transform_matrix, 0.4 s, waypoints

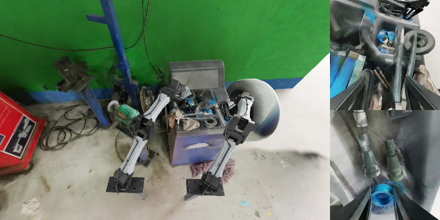R 453 -454 865, 18 8 -98, 7 -100 -7, 32. L 490 -152 969, 12 -77 -62, -96 -24 11, 55. Camera -120 -1 1676, 62 1 -79, 3 -100 0
right matrix: 0.982 0.068 0.178 0.453 0.054 -0.995 0.081 -0.454 0.182 -0.070 -0.981 0.865; gripper: 0.032
left matrix: 0.238 -0.964 0.122 0.490 -0.588 -0.243 -0.772 -0.152 0.773 0.111 -0.624 0.969; gripper: 0.055

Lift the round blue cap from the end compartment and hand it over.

right matrix: 0.980 0.106 0.167 0.455 0.101 -0.994 0.039 -0.457 0.170 -0.021 -0.985 0.866; gripper: 0.047
left matrix: 0.237 -0.964 0.122 0.490 -0.587 -0.242 -0.772 -0.153 0.774 0.112 -0.623 0.969
